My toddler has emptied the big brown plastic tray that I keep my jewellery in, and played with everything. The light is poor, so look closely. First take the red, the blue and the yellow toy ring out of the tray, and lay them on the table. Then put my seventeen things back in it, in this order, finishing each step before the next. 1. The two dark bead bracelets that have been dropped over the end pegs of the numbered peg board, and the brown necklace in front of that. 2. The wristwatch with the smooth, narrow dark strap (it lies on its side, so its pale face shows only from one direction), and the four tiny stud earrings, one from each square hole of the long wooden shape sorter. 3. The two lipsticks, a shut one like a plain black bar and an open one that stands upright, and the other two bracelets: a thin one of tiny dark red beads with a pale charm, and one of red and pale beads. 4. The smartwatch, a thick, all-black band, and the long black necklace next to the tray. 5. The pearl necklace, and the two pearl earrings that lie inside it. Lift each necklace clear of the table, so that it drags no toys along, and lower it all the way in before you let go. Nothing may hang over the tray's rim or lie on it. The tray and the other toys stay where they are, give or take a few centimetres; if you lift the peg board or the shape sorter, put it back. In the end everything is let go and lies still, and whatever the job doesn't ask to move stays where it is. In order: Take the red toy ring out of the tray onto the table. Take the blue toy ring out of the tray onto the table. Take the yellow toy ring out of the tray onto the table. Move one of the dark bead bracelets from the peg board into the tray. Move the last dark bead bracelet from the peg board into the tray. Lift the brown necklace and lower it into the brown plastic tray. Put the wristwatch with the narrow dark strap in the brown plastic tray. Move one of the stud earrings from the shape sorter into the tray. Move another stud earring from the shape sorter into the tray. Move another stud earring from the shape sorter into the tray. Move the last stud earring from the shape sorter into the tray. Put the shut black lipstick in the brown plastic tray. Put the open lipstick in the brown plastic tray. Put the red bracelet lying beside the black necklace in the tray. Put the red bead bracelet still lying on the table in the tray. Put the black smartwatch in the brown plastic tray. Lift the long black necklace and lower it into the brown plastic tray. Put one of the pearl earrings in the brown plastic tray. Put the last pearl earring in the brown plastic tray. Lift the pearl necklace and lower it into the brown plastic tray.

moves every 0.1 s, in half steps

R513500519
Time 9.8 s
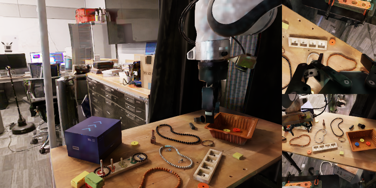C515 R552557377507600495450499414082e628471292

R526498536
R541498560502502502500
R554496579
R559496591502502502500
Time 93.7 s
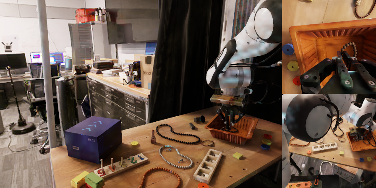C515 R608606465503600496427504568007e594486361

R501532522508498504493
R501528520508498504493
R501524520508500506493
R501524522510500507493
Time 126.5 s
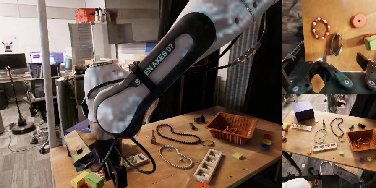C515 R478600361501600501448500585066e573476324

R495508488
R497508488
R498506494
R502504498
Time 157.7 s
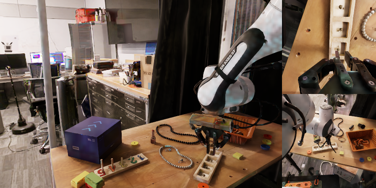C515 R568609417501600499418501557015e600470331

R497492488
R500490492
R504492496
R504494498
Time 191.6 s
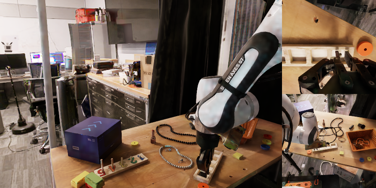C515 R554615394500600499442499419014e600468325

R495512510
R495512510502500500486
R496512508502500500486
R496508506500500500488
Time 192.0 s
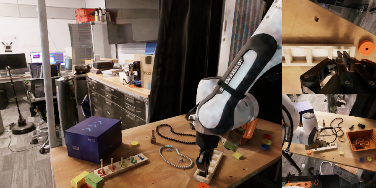C515 R554616394500600500442500419006e599468326

R498506504500500500494
R498506504500500498494
R498506504500500498494
R500506504
R500506502
R500506502
R500506502
R500506502
R500506502
R500506502
R500506502
R500506502
R500506502
R500506502
R500506502
R500480502
R500454502
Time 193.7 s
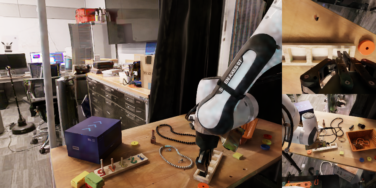C515 R554616395499600500442500419006e600468325

R504418506
R508384508
R521378525
R538384540
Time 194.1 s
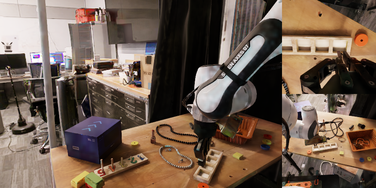C515 R553605397499600500443499418006e605467321

R555416557
R568444570
R572468578
R574480582498500494494
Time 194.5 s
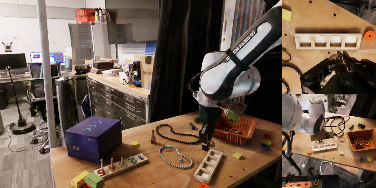C515 R560597407497600501441499419006e609467319

R569488586498498494494
R567492588496498494494
R563494588496500494494
R561494588496500494494
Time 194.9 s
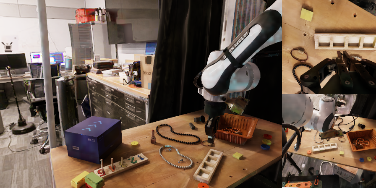C515 R569596419498600502442501419006e606468324

R559494587496500496494
R559494587
R559494587
R559492589494500498494
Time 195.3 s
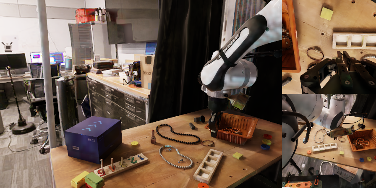C515 R576596432499600502442501419006e602470332

R559492589494500498494
R559492589
R557494589
R557494587
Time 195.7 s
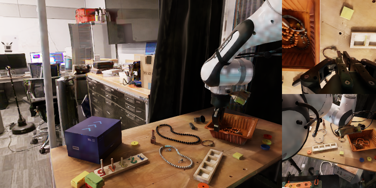C515 R584596445499600502442501418006e599473340

R557494587
R557494589
R557496589
R557500589
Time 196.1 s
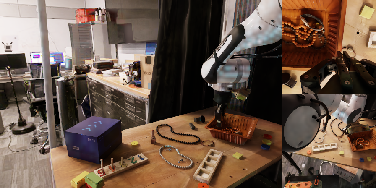C515 R592597457500600502442501418006e596477349

R554518581
R548534573
R533530552
R520538533
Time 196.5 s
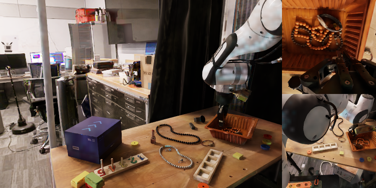C515 R599602467501600502442502418006e595483358

R509538521
R503534514
R503528512
R505522512
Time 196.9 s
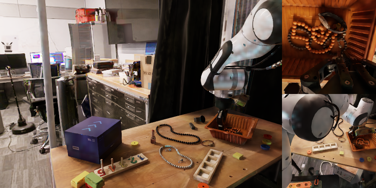C515 R599609468501600499442500418006e593487362

R505516510
R503512510
R504510508
R504508508
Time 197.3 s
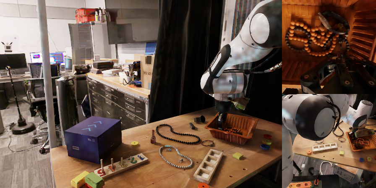C515 R600612468501600499442500418006e593489364

R504508508
R504506506
R502500506
R502496506
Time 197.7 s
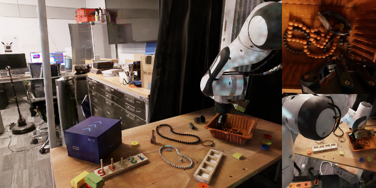C515 R600615468501600499442500418006e593490365

R502492506502502502514
R502490506502502502509
R502490506500502502508
R502490504
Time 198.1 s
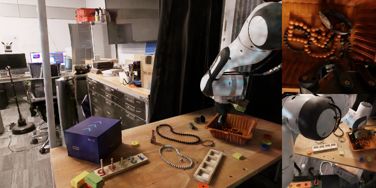C515 R600614469501600500442501418014e593490365

R502490502
R502492498
R500494494
R498496492
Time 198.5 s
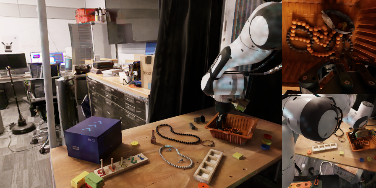C515 R600614470500600500442500419014e594490365

R498496492
R500496494
R500496496
R502496496
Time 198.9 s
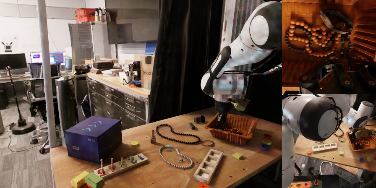C515 R600614469500600500442500419014e594490365

hold
hold
hold
hold
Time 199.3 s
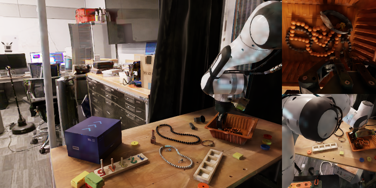C515 R600613469500600499442500419014e594490365

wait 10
R500474500
R500448500
R492420508
R485400513
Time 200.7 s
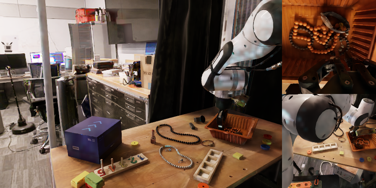C515 R600607469500600500442500419014e595488363

R475410525500514502536
R468428536500528500536
R457458550500542500533
R451480559500550498524
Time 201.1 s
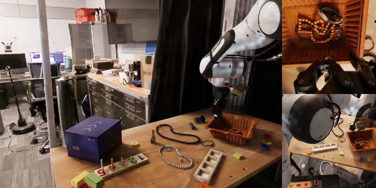C515 R595595472499600501431500428039e595485360

R444498571500554498516
R437510581500554498507
R433516588498556500500
R431518592498556500500
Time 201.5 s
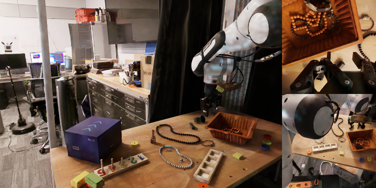C515 R587593480499600501413500450050e591490364

R433518592500556500500
R431520592500556500500
R435526585500556500500
R439530579500554500500
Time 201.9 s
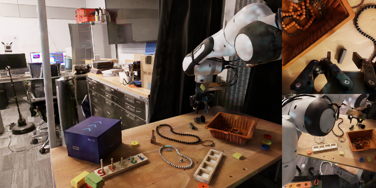C515 R579593490499600502403500478050e587499371

R454530562500538500500
R463538550500524500500
R468542540498514500500
R470544534498510500500
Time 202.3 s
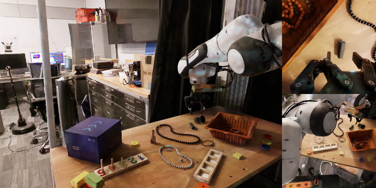C515 R575597495500600502400500492050e585506376

R472542530498506500500
R474538529498504500500
R479530523
R483530519
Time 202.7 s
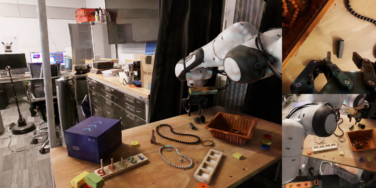C515 R573600497501600502400502494050e584510378

R485530517
R487534513
R487536513
R485530513
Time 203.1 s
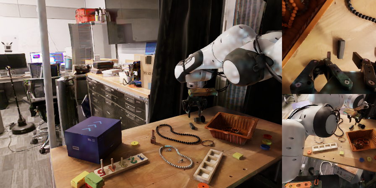C515 R573602497502600501400502495050e584512379

R485524513
R485520513
R485518513
R485518511
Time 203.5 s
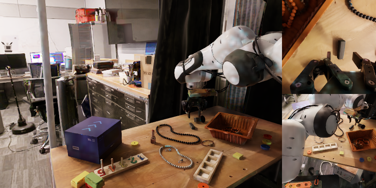C515 R573603498502600501400502495050e583513379

R485518511
R487516509
R494512508
R498504506
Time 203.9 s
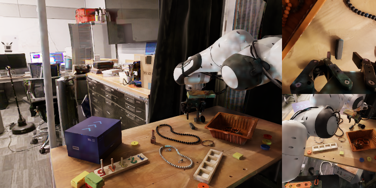C515 R571606499500600501400500495050e583515380

hold
R502496500
R500496498
R500498496
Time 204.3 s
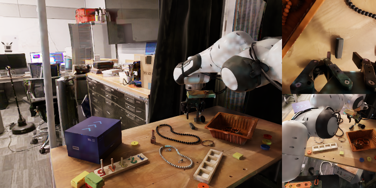C515 R571605500500600501400500495050e583516381

R500498496
R500500496
R500500496
R500500496
R500500496
R500500496
R500500496
R500500496
R500500496
R500500496
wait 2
R500496498
